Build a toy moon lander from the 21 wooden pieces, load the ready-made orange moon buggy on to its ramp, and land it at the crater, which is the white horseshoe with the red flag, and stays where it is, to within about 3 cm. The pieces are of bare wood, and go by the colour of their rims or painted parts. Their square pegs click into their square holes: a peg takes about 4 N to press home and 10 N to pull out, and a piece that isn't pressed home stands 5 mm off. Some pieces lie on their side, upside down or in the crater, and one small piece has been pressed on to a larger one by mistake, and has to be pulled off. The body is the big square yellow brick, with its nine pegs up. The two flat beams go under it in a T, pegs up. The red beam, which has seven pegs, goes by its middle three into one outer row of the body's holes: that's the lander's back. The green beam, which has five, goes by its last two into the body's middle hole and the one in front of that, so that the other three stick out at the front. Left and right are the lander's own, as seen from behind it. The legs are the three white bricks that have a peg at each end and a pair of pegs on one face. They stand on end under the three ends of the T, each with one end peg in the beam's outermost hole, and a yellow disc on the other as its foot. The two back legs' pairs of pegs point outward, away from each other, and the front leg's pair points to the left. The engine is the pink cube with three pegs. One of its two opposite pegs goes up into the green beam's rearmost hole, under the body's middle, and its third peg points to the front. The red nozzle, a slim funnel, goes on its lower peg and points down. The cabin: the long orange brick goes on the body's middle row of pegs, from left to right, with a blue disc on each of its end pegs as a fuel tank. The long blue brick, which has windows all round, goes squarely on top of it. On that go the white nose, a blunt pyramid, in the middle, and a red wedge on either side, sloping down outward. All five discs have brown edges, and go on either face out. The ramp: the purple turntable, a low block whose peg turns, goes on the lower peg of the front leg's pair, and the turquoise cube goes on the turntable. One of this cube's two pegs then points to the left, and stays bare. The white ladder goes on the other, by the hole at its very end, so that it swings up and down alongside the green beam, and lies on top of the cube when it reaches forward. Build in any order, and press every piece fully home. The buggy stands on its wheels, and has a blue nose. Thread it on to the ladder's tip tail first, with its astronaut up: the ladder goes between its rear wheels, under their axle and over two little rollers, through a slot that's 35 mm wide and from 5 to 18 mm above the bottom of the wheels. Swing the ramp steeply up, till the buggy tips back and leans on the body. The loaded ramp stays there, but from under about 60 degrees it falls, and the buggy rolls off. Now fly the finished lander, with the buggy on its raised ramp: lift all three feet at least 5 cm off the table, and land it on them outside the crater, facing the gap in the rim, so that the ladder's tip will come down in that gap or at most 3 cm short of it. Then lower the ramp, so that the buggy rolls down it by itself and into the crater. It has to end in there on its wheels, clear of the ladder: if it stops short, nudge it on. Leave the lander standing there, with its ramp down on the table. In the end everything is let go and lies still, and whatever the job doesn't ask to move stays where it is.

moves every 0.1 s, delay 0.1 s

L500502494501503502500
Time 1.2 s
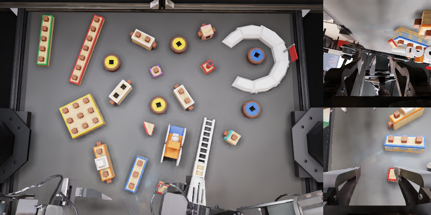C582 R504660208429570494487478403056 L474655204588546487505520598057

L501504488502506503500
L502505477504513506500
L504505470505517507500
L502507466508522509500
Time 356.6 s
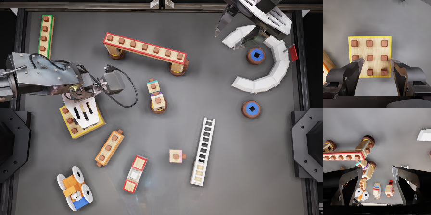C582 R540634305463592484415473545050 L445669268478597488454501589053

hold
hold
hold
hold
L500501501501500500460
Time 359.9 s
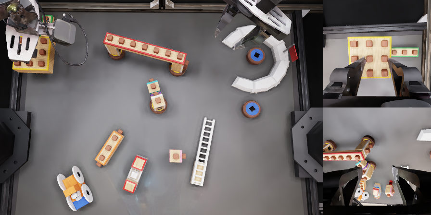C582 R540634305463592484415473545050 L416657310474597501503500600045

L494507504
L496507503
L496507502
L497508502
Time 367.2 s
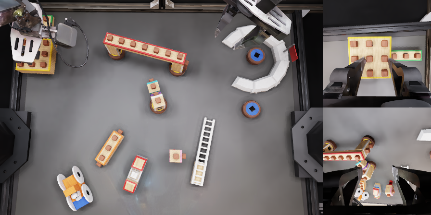C582 R540634305463592484415473545050 L414662311474597501504500600045

L501499502
L501500501
L500502501
L500504500499500501490
L500506499
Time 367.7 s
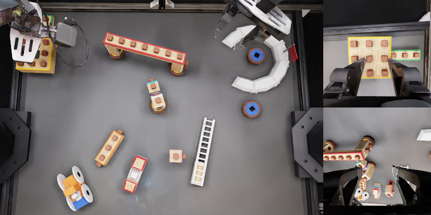C582 R540634305463592484415473545050 L414662311475597502504499600045

L499508498497500502490
L499507498
L500506499
L500506499
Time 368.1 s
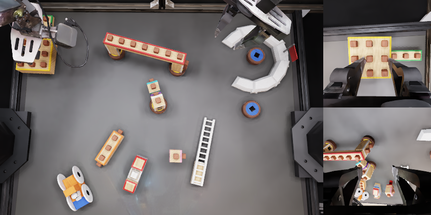C582 R540634305463592484415473545050 L414663311474596501504500600045

L499506498
L500506499
L500506499
L500506498
L500506499
L500506499
L500506499
L500506499
L499506499
L499506499
L500502500499500501490
L501498501500500500490
L500498500
L501496501
L501497501
L502497502
L502497502
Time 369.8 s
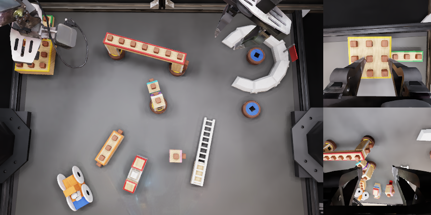C582 R540634305463592484415473545050 L414663311473596500504501600045

L502498502
L502497503
L502498503
L501498502
L501499501
hold
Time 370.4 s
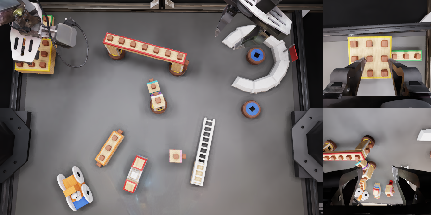C582 R540634305463592484415473545050 L414662311474596500504501600045

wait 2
L503499501501500499490
L505500501502499499490
L505500501
L504501500
L502500500
L502501499
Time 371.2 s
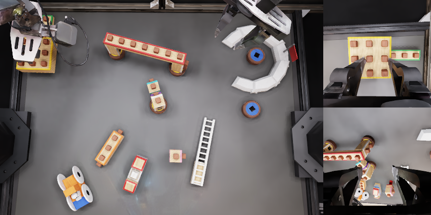C582 R540634305463592484415473545050 L414662312475597501503500600045

L502503499
L501505498499501501490
L500507497498501502490
L500510495497501503490
L500509496497501502490
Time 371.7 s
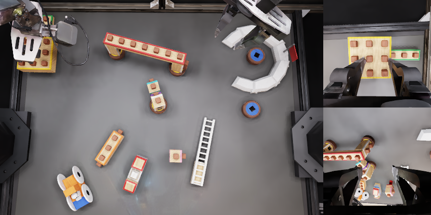C582 R540634305463592484415473545050 L415663312474597501503500600045

L500507496
L500507496
L500507496
L500506496
L500506497
L500506497
L500506496
L500506496
L500507497
L500506497
L500507497
L500507497
L501501498500500500490
L502496499502500499490
L502496498
L502496497500500499490
L500499496
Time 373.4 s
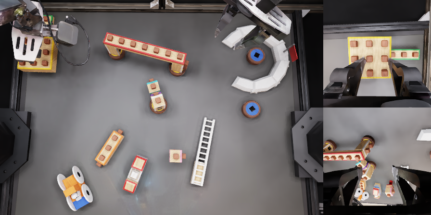C582 R540634305463592484415473545050 L415662312475597502503499600045

L499499496
L500499498
L499501498
L499502498499501501490
L499504497
L498507496498501502490
L498509496497501503490
L498509496497501503490
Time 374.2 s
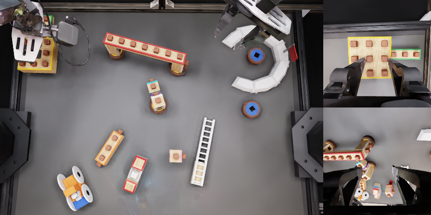C582 R540634305463592484415473545050 L415663311474597500503500600045

L498506496498500502490
L498506497
L498506496
L498507496
L498507496
L498506497
L498506497
L498506497
L498506496
L498506497
L498505497
L498506497
L498506497
L498506497
L498506497
L498507496
L499501498499500500490
L500496499501500499490
L498496499
L496496500
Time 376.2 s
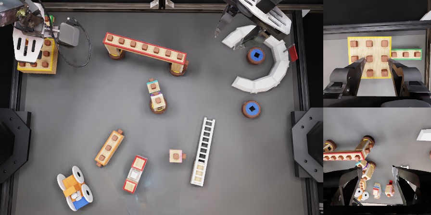C582 R540634305463592484415473545050 L415663311474596501503500600045

L496497500
L497498500
L497499499
L497499500
L496501498499499501490
L496504498
L496506498498499502490
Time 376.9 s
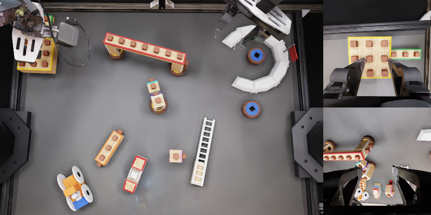C582 R540634305463592484415473545050 L415663311474596500504500600045

L496508497497499502490
L496507497497499502490
L497506498
L496506498
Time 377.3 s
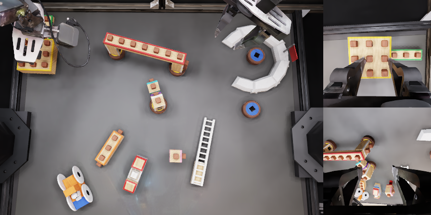C582 R540634305463592484415473545050 L415664311473596499503502600045

L498504498
L498503499
L498502499
hold
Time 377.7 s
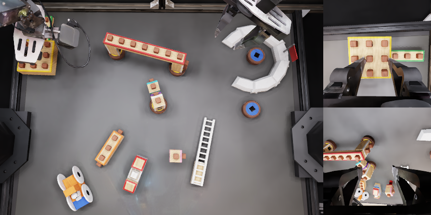C582 R540634305463592484415473545050 L414664311472596498503503600045

hold
L499504499500500500490
L499507499501500499490
L500508499
L501509499
L501510499501499498490
L500509499
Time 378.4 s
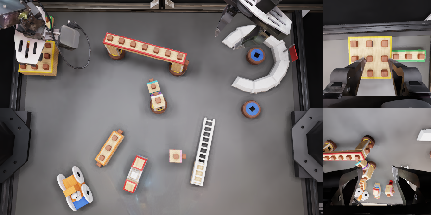C582 R540634305463592484415473545050 L414666310473596499503502600046

L501508499
L501508500
L501508500
L501507500
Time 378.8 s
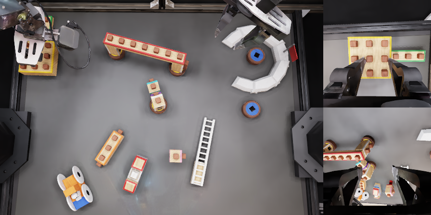C582 R540634305463592484415473545050 L414666310474597500503501600046

L501507500
L501507500
L501507500
L501507500
L502507500
L501508500
L501508500
L501507500
L501507500
L501507500
L501507500
L501507500
L501508500
L501495501
L501483503501500500490
L508470504501503500490
L518458508502506499490
L539452512503512498490
L557452512503518498490
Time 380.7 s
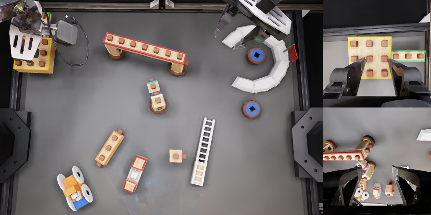C582 R540634305463592484415473545050 L417656312472596499507503600046

L569455509503522498490
L573460505502524498490
L574463498502524498490
L573464492502524498490
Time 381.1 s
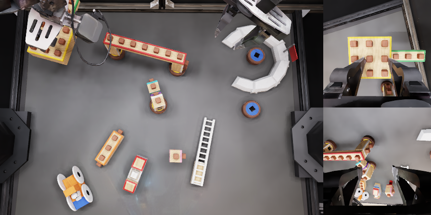C582 R540634305463592484415473545050 L440644315474596507533502594046

L573463484502523498490
L572464479502523498490
L571465471502524497490
L568468466501524497490
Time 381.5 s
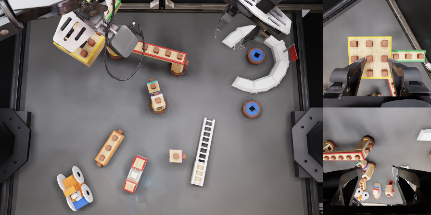C582 R540634305463592484415473545050 L463634309477596514557502582046

L566473458501524498490
L564477454501524497490
L560483448501524497490
L557487445501524497490
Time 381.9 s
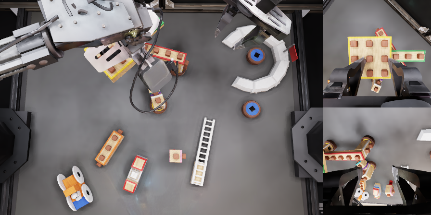C582 R540634305463592484415473545050 L485629296481596519578502563045

L554491439501524497490
L551493437501524497490
L546495434501524496490
L542495433501523496490
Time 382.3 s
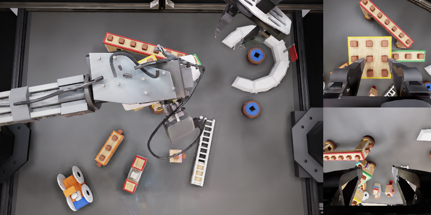C582 R540634305463592484415473545050 L502631276487596523592503539045

L537496431501522496490
L532495431501522496490
L525496437500519497490
L521496442500517496490
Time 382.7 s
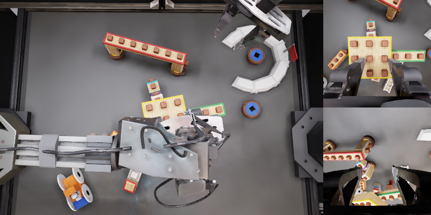C582 R540634305463592484415473545050 L513634254494596526599503515045

L516500452500514496490
L513501458500512496490
L510504469500509496490
L507506478500507496490
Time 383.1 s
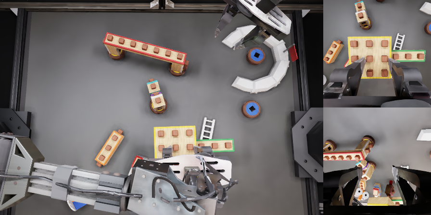C582 R540634305463592484415473545050 L517639241497596527600503502045

L504506486500504497490
L502506492500502497490
L501502494500502497490
L501499495500501497490
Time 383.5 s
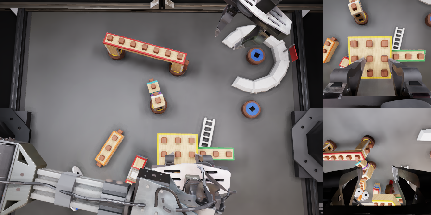C582 R540634305463592484415473545050 L518643239499596527600502499046

L501496494
L501495494
L501496494
L501496494
L500496494
L500496494
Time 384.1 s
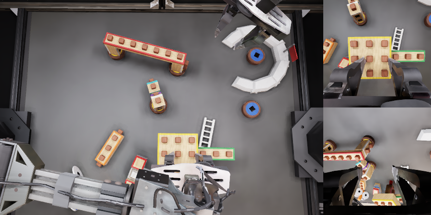C582 R540634305463592484415473545050 L518643239499596528600501499045

L501495493
L501496494
L501496494
L500496494
L501496494
L501496493
L500496494
L501495493
L501493493500500498490
L501495494
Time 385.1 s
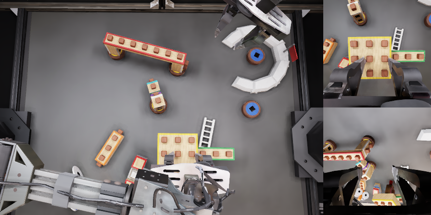C582 R540634305463592484415473545050 L518643239499596528600501499045

L501499494500499499490
L501498494
L501498494
L502498494
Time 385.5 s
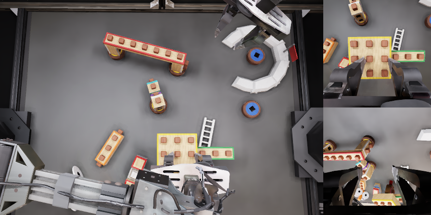C582 R540634305463592484415473545050 L518643239499596528600501500045

L502498494
L501498494
L501498494
L501498494
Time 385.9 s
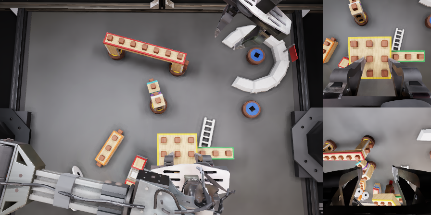C582 R540634305463592484415473545050 L518643239499596528600501501045

L501498494
L501498494
L501499495
L501498494
L501497495
L501498495
L501498495
L501498496
L500499496
L501499495
L501499495
L501498497
L501498497
L501499498
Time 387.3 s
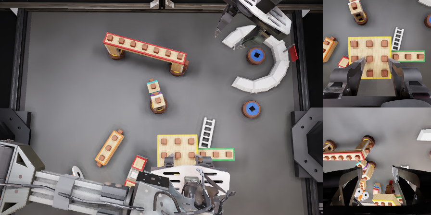C582 R540634305463592484415473545050 L518643238499596528600501500045

hold
hold
L500499502
L500499502
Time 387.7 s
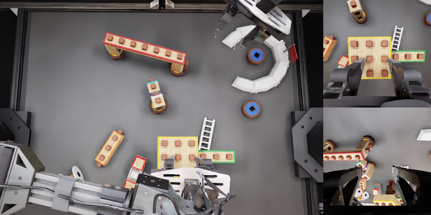C582 R540634305463592484415473545050 L519643237500596528600500500045

L500499502
L500499502
L500500502
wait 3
L500498501500499499490
L500497501500498498490
L500498501
L499499500
L498500500500499501490
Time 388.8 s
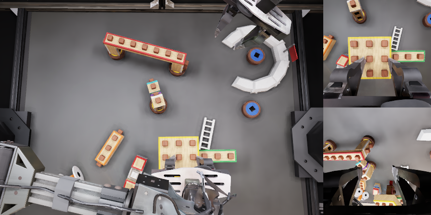C582 R540634305463592484415473545050 L519643238501596528600499501045

L498502500
L498504501
L499506500
L499506501
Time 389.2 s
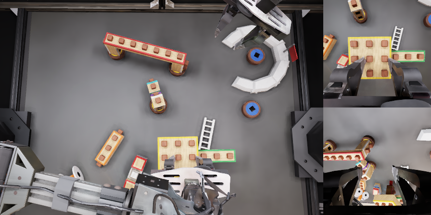C582 R540634305463592484415473545050 L519643238501596528600499502045

L499506500
L499505500
L498505499
L498506500
L498505500
L498506499
L498505500
L498505500
L498505501
L498505500
L498505500
L498505501
L498505500
L498506500
L498505500
L498506499
L498505500
L498506500
L498506501
L498506500
L498505500
L498506500
L498506499
L498501500
L498497500500500500490
L498497500
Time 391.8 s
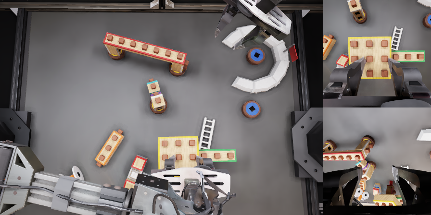C582 R540634305463592484415473545050 L519643238501596528600499502045

L498497499
L498497500
L499498499
L499500500500500501490
L498502500
L499505499
L500506500500500502490
L499506500
